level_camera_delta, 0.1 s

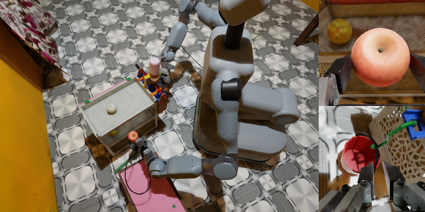R 0 1187 803, -23 71 -67, -81 -52 -27, 15. L -174 1111 413, -56 34 75, 80 0 60, 68. Camera 1366, 0 87 50, 100 0 0

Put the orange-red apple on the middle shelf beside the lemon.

R500500500500500500501 L492499513500501500460
